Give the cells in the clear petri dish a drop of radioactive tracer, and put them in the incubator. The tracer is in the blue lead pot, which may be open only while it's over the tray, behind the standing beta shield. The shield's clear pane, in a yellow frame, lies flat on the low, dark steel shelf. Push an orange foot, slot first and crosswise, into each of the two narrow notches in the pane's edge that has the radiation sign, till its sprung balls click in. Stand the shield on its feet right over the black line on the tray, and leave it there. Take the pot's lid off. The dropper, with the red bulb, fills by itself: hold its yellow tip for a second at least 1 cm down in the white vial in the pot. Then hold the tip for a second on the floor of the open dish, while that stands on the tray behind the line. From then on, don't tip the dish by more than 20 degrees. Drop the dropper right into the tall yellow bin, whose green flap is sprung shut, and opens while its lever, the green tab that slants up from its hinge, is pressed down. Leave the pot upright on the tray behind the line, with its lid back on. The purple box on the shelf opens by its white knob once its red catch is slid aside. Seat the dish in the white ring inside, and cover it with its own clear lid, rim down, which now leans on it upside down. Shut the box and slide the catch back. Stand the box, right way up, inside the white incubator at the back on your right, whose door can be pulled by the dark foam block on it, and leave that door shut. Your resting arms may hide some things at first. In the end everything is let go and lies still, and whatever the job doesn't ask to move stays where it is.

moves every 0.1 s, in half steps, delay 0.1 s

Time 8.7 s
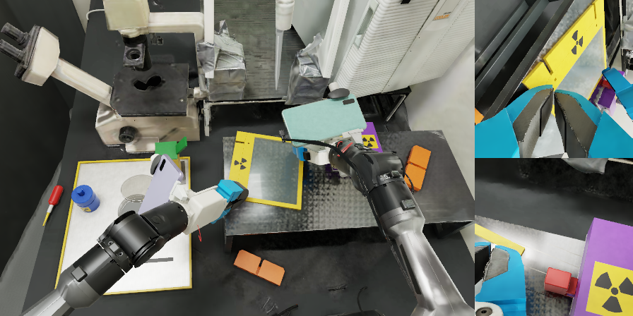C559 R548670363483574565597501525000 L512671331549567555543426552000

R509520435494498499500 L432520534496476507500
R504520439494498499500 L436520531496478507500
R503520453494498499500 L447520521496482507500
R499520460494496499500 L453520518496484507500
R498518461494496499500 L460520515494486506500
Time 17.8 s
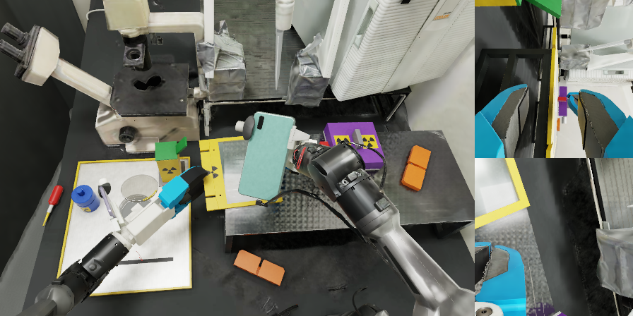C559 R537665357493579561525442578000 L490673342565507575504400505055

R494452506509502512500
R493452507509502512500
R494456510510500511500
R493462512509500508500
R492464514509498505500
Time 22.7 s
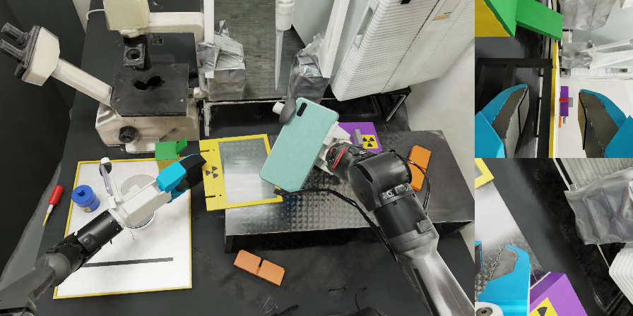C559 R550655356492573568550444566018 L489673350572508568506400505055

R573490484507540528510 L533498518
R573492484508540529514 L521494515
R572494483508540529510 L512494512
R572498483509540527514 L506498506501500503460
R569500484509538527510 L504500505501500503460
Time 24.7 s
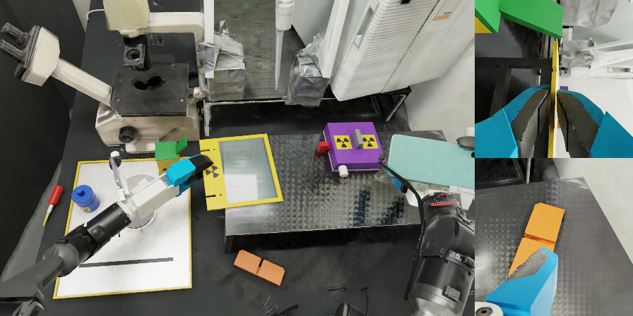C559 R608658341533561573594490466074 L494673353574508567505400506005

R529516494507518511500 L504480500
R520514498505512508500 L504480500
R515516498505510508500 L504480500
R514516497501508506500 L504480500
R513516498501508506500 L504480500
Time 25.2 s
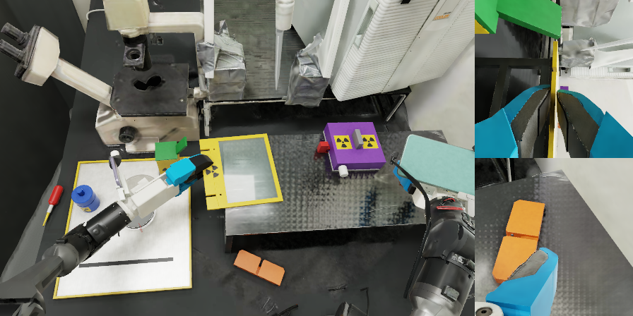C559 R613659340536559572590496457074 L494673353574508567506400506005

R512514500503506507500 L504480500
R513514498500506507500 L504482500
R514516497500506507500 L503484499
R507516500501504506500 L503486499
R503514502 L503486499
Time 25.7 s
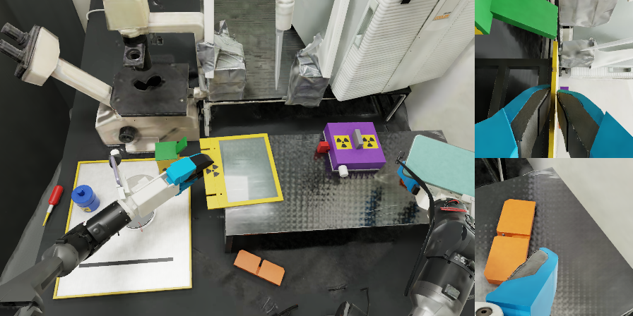C559 R615659339538559571589499454074 L494672354573509567507400505005

R501514503 L503480499
R502512501 L503474499
R502512501 L501474498
R502512501 L501476498
R500512500 L501480498
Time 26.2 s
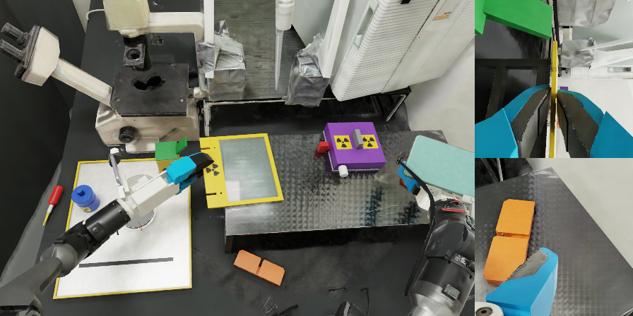C559 R615660339538559571589499454074 L494671354573509567508400505005

R502512501 L503482499
R502512501 L503482499
R502512501 L501484498
R499512502 L501486498
R499512502 L503486499
R499512502 L503484499
R502512501 L501486498
R502512501 L501486498
R500512500 L501486498
R500512500 L503486499
R499512502 L503486499
R499512502 L501486498
R499512502 L501486498
R500512500 L501486498
R502512501 L501486498
R500512500 L503486499
R500512500 L503486499
R499512502 L503488499
R499512502 L501488498
R499512502 L501488498
R500512500 L503488499
R499532497498504503500 L501468498
R499552494498504503500 L498448499
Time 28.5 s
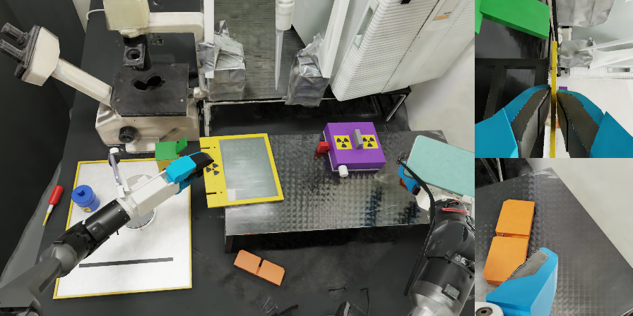C559 R615660339538559571588500453074 L494671354573509567507400506005

R504556505 L511424502508502498496
R510546518 L524404507517502496496
R514534530 L540398511526502500496
R518534535 L554400512530502504496
R516536531 L553408514532500508496
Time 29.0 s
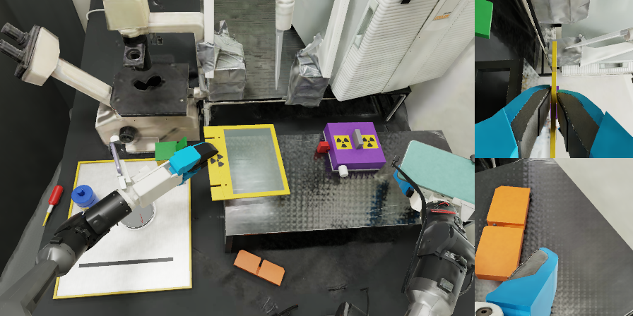C559 R617668341539560570588500452074 L498660355574507567511401498005

R514534527 L549418516532498508496
R508526517501502503460 L537428516528498508496
R501520510501500503460 L529438513523498505496
R497516505500500504460 L520450510516498501496
R496514502498500503460 L514460508513498498496
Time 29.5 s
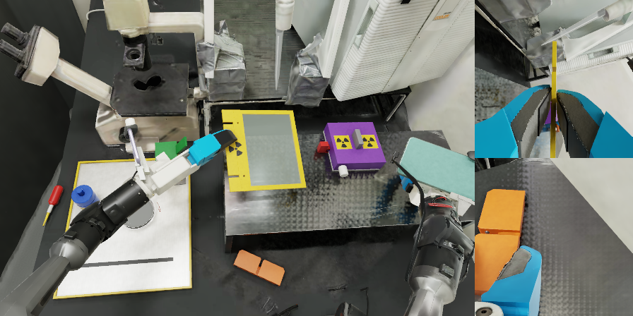C559 R620671345540559570587500451041 L507650357574503567520404482005

R496514502498500503460 L507468507508498498496
R496514502498500503460 L504472505507498497496
R497514501498500503460 L501474506503498495496
R497514501 L501472503504500493496
R497514501 L502472501504500493496
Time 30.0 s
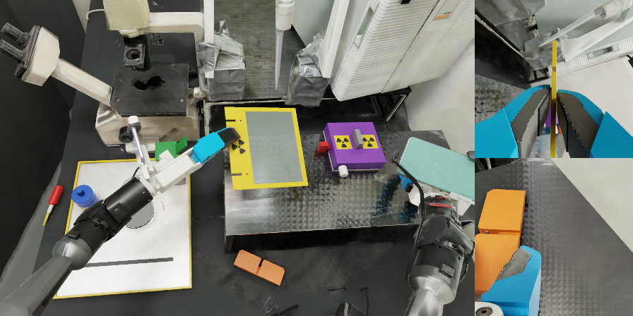C559 R619671345539559571587500451041 L508649358574503567523405479005

R496514502 L502470501504500493496
R492494498 L502470501504500493496
R491474492 L502470501504500493496
R486456489 L502470501504500493496
R487444490501498498490 L502470501504500493496
R491442492 L502472501504500493496
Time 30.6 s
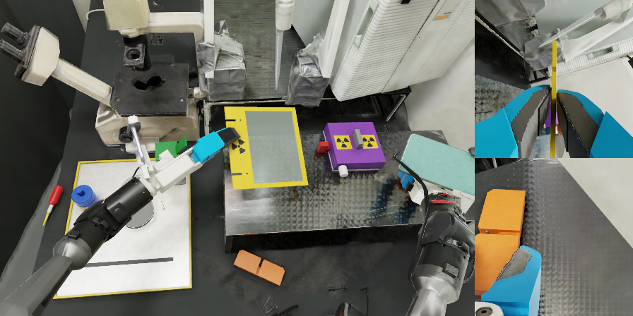C559 R617668344537562569588500452041 L508649358574502568522405479005

R494456494 L503478499505502496496
R492464498501496494490 L504486498
R490470501499492490490 L503490495
R489470503500490488490 L502494497
R488470504500490488490 L502496497
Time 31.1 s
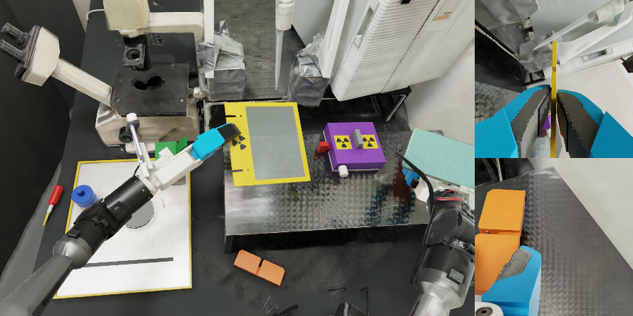C559 R616661343538561570589498454041 L508646358573500568520405478005

R488472504500492488490 L501496498
R487472506502492489490
R488472504502492489490 L502498497
R491474504502494492490
R494480506503496495490
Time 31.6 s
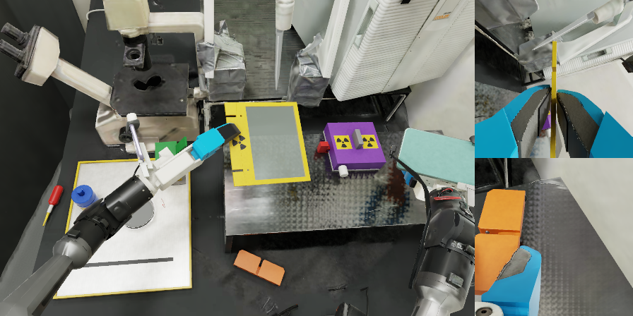C559 R614658343537559571591492459041 L508646358573500568520405478005

R497484505
R498486503
R498486503
R498486503
R498486503
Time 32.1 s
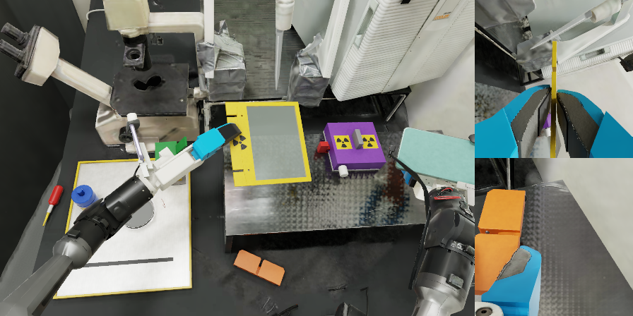C559 R614658343537559572591491460041 L509645358574499567519405477005

R498486503 L499504502
R498486503 L498504503
R498486503 L498504503
R498486503 L499504502
R498486503
R498488503
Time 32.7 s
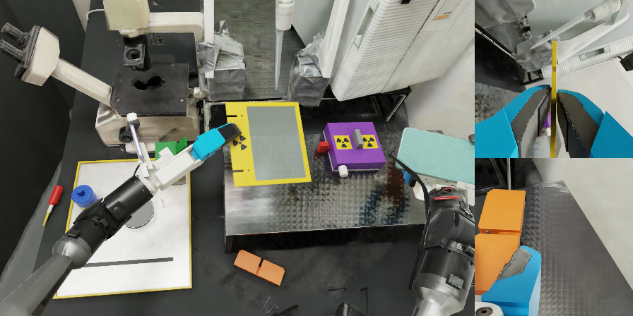C559 R614657343537559572591491460041 L509645358574499567520405476005

R501488503
R501490503
R501490503
R498490503
R498490503
R501490503
R501490503
R501490503
R498490503
R498490503
R484472507501488487490
R472452511499478476490
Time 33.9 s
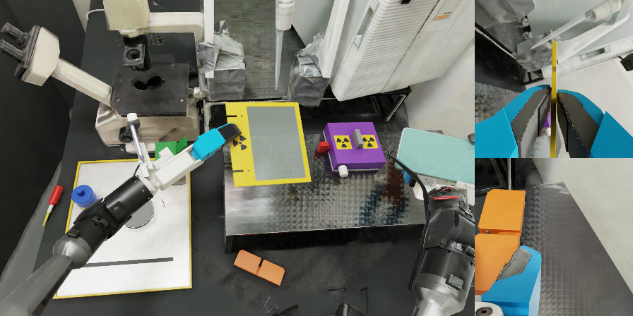C559 R613657343537559572592490461041 L509645358574499567520405477005

R461438514496470465490 L512484503507498504496
R458434514495468462490 L527468505515498507496
R458438514496470460490 L549444504525498513496
R459440513496470460490 L563424501531498514496
R461440514496470460490 L567416499534498516496
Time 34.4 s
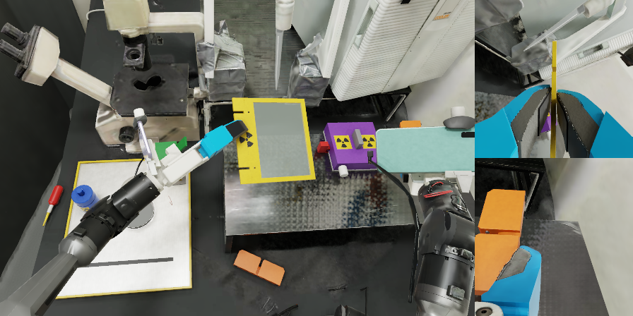C559 R605647346534553578593468481041 L513641359574497567525408469005

R461440514496470460490 L567416499536498518496
R458438514496468460490 L556434504532496517496
R457440516497468458490 L546452509526496516496
R456440515497468458490 L530474512516496512496
R456440515499470460490 L520486510511496509496
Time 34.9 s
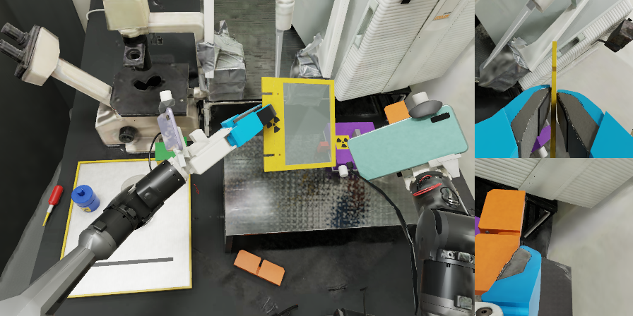C559 R596636350528548583583444503041 L526628359574491566535420450005

R457440513499470460490 L510492506506496506496
R456442515499470460490 L506490501505498503496
R456444515498470457490 L505486496
R455446517498470457490 L504482493
R456450515497472456490 L504482493
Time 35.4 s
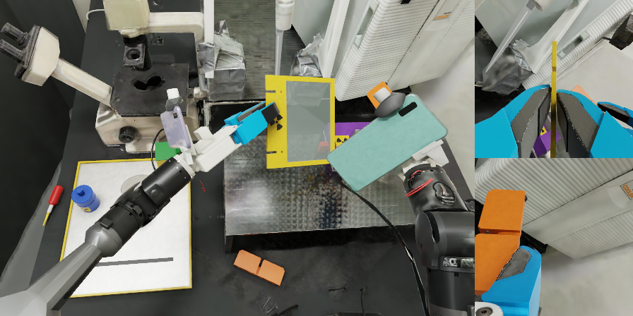C559 R586624352521541589563425520041 L527629361573493568539423450005

R456452515497472456490 L504482493
R454454514497472456490 L504482493
R454454514499472455490 L504482493
R452454513499472455490 L504482493
R450454512501474453490 L504482493
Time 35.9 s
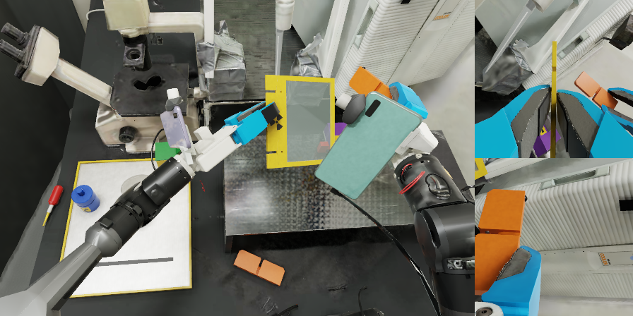C559 R575614354513537592534411531041 L527629361573492568539423450005

R450454512502474454490 L504484493
R452456510502474454490 L504488493
R448458508504474455490 L503492495
R446460507505474454490 L499494497
R443460505505472454490 L498494499
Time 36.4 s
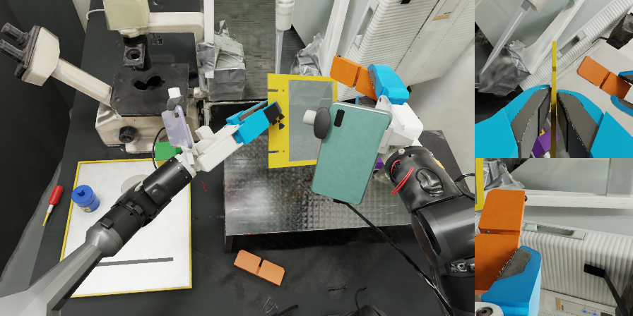C559 R564605355504534594501406534041 L528627361574492567538423448005

R444462503507472455490 L498494499
R441464501507472455490 L498496499
R437466499508472456490 L498496499
R436470498511472455490 L498496499
R436472498511472455490 L498496499
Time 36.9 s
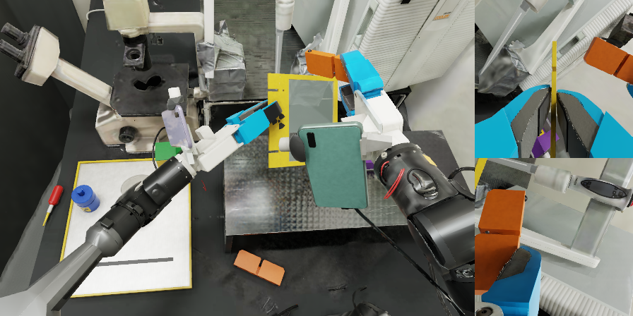C559 R551597354492530595469409526041 L528627361574491567538424448005

R436476498513472456490 L498496499
R434480497513472456490 L498496499
R434486497516472456490 L498496499
R431488498516474456490
R430494499518474455490
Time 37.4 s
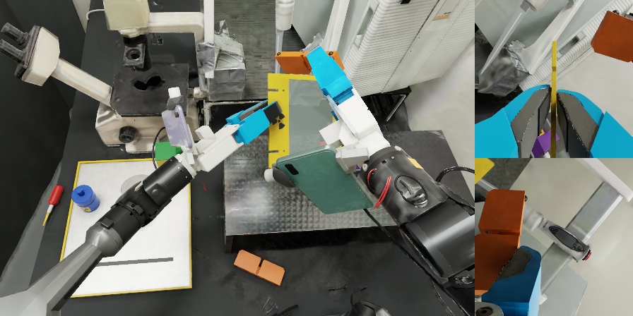C559 R538593352480526594442419510041 L528627361574491567538424448005

R429502501518474455490
R430514506518476452490
R428522510518476452490
R430534515518478452490
R432542519518480452490
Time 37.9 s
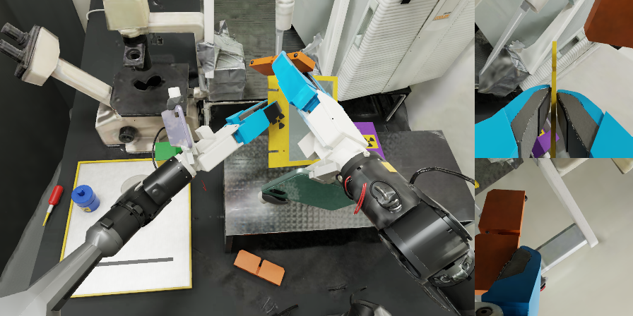C559 R527594351472524593423437493041 L528627361574491567538424448005

R450532516514486466490
R461530518511488471490
R468528518510490476490
R474524515508492479490
R478524512505494484490
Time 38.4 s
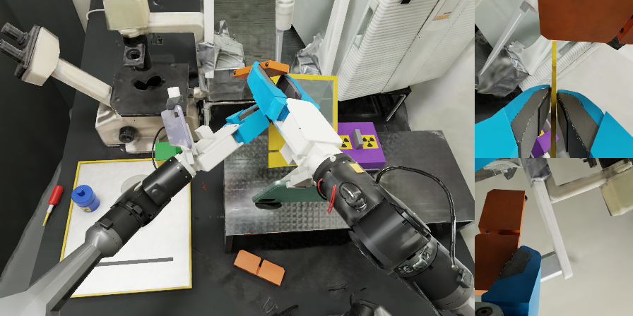C559 R518601354467524591412457480041 L528627360574491567538424448005

R484518511505496489490
R487516510504496490490
R488518512504496490490
R488518512505496489490
R487520510504496490490
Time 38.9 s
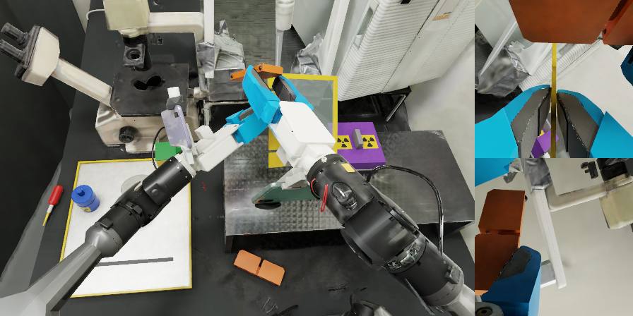C559 R517604355467524591410463477041 L528627360574491567538424448005

R487520510504496490490
R488518512504498490490
R489520510502498489490
R489520510502498489490
R488518512504496490490
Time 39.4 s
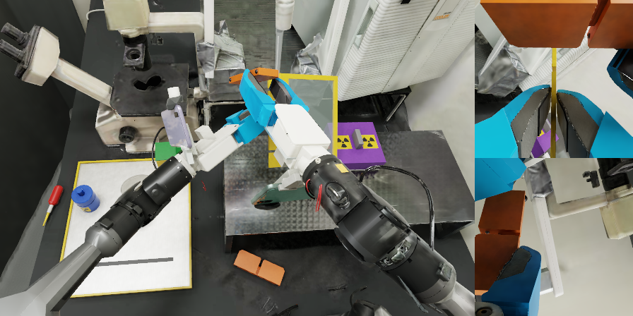C559 R516607356467525591409467476041 L528627360574491567538424448005

R488518512504496490490
R489514510502498492490
R490512505501498494490
R492510505
R492510505
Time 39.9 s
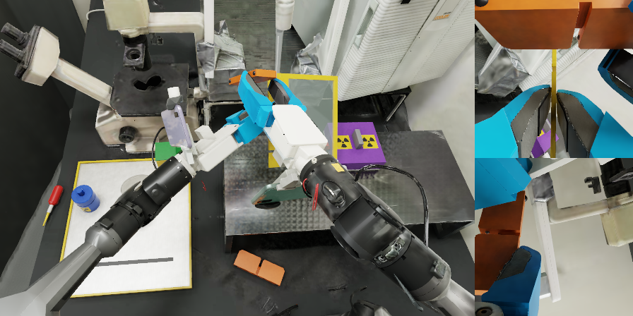C559 R516608357467526591408470475041 L528627360574491567538424448005

R492508505
R492508505
R492508505
R492508505
R492508505
R492508505
R492508505
R493506503
R498502503
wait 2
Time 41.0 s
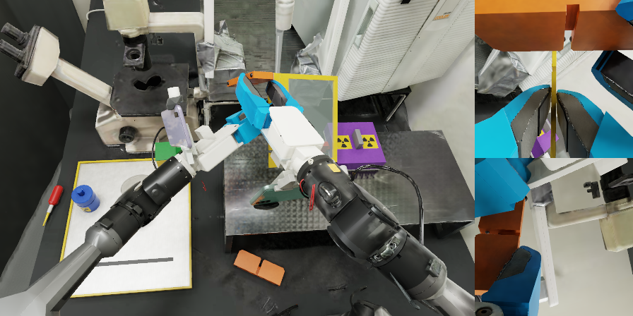C559 R515609357467526591408471474041 L528627360574491567538424448005

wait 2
R504506500
R507514500498500499490
R512520500
R515518498497500501490
R514514492
R512510491496498502490
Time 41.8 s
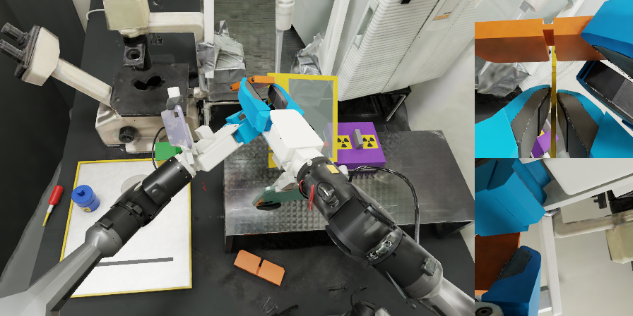C559 R516614358468528590407474475041 L528627360574491567538424448005

R508504491
R505498491
R506496494
R511498497
R513500498
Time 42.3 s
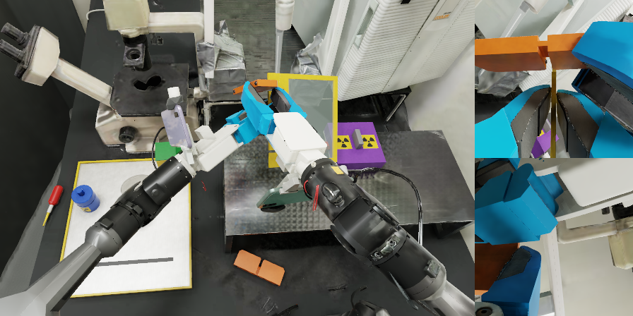C559 R518616358468529590407474475041 L528627360574491567538424448005

R514500497
R513496494
R516494493
R520496494
R526496495
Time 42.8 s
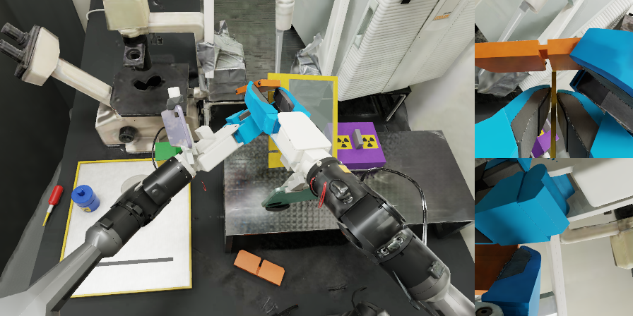C559 R519616359466529590407474473041 L528627360574491567538424448005

R529498499
R534502502
R535506500
R539510498500506500490 L496500502
R540512496500508500490
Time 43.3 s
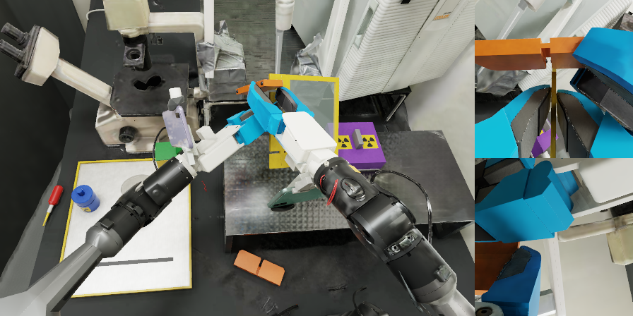C559 R520616359463527589409472470041 L529627360574491567538424448005

R542516497498508499490
R543516498496508500490 L495500504
R546518502496508500490 L494500506
R549516509494510499490 L492500505
R550512514495510497490 L491498506
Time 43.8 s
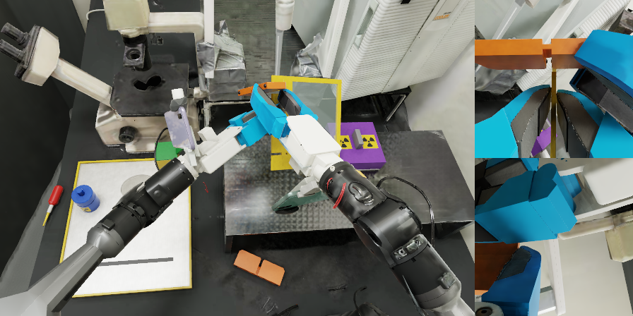C559 R521616358461526589409471469041 L530627359575492566538424447005

R553516514494516494490 L489494507
R558520512494522491490 L486488508
R564524514493514496490 L481480507502496497496
R572530516494506499490 L478476510503496495496
R574532517494514491490 L474470512503494495496
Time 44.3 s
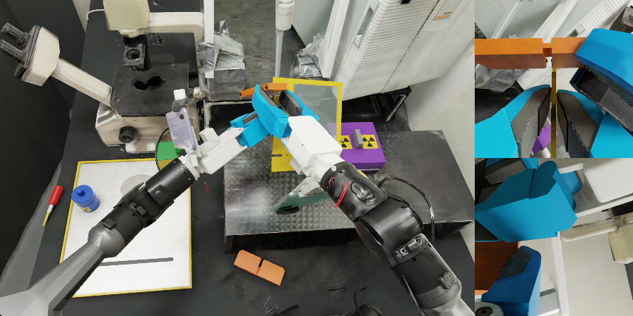C559 R522617358461527588410470469041 L530628359575493565538424448005

R575534516492526483490 L469462512504494493496
R570536515492522490490 L464456513505492491496
R572542516490510496490 L460452515505492491496
R576540518490518489490 L457452516505490491496
R576536518491530480490 L457448516506490490496
